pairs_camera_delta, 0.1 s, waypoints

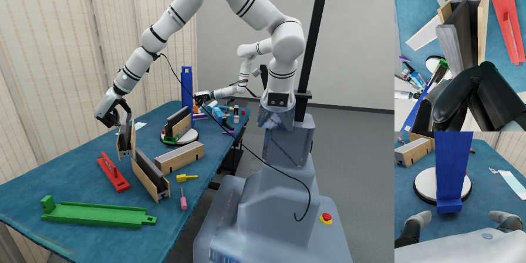R -18 -157 1281, -53 71 -46, -83 -34 45, 87, tips -5 74 142, -12 148 152, -15 87 76, -34 79 72, -51 80 66. L -259 -29 721, 22 53 82, -94 33 4, 17, tips 1 94 119, 21 115 148, 21 87 84, 37 78 73, 54 80 67. Camera 486, -1 -92 -40

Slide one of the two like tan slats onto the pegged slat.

R: position x=+0 y=+0 z=+0 rotation rx=+0.1 ry=+0.1 rz=+0.0 grip=+5 thumb thumb_x=+0 thumb_y=+1 thumb_z=+0 index index_x=+0 index_y=-1 index_z=+0 | L: position x=+12 y=-8 z=+16 rotation rx=+0.3 ry=+4.6 rz=+2.0 grip=-17 thumb thumb_x=+0 thumb_y=+0 thumb_z=+0 index index_x=+0 index_y=+0 index_z=+0 ring ring_x=+0 ring_y=+0 ring_z=+0
